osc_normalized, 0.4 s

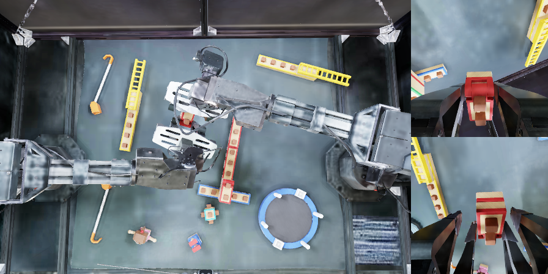R 153 42 164, 10 28 -95, -25 -92 -30, 57. L 120 52 146, 57 10 -82, 27 91 30, 31. Camera 0 -7 853, 11 1 -99, 0 -100 -1

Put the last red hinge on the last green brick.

[0.001, 0.011, -0.044, 0.000, 0.000, 0.000, -0.85, 0.000, 0.000, 0.000, 0.000, 0.000, 0.000, 1.00]
